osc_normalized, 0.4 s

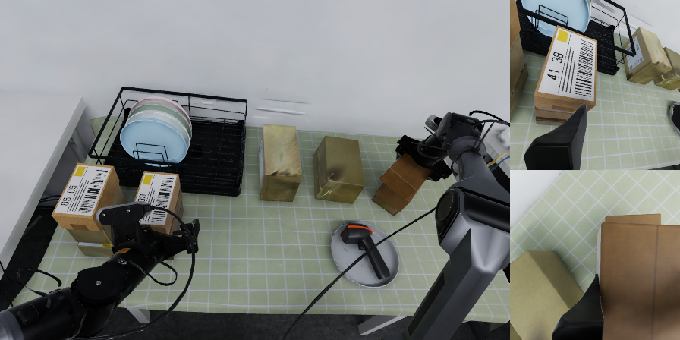R 451 -551 163, 31 -18 -93, -77 -63 -13, 78. L 280 77 213, 72 -36 -60, -13 -91 38, 99. Camera 0 4 765, 60 -16 -79, -12 -99 11

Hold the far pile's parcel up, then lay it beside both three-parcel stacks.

[-0.112, 0.271, 0.065, 0.304, -0.163, -0.084, 0.24, 0.017, -0.277, 0.074, -0.371, 0.229, -0.003, -1.00]
